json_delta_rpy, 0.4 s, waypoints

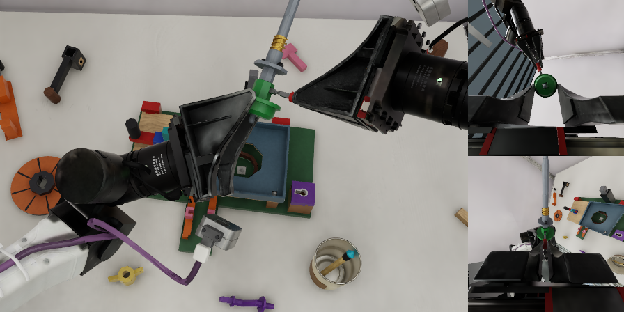R 269 -77 444, 54 75 -39, 20 -56 -80, 10. L 274 -19 405, 14 -92 36, 37 -29 -88, 52. Camera -12 22 863, 44 -4 -90, -1 -100 4

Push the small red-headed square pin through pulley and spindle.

{"right": {"position": {"x": 5.5, "y": 10.2, "z": -7.0}, "rotation": {"roll": -0.1, "pitch": -1.0, "yaw": -0.8}, "grip": 0.00}, "left": {"position": {"x": -0.5, "y": -0.2, "z": -0.1}, "rotation": {"roll": 0.1, "pitch": 0.0, "yaw": -0.2}, "grip": 0.11}}
